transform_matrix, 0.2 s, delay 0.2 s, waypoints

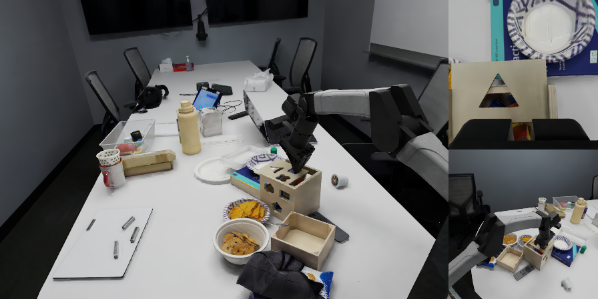R 535 -172 133, 40 -1 -92, -11 -99 -3, 0. Camera 82 549 618, 67 -61 -42, -70 -71 -8
matrix: 0.911 -0.113 0.398 0.535 -0.117 -0.993 -0.014 -0.172 0.397 -0.034 -0.917 0.133; gripper: 0.000

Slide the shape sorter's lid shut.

matrix: 0.947 -0.129 0.294 0.510 -0.128 -0.992 -0.025 -0.171 0.294 -0.014 -0.956 0.129
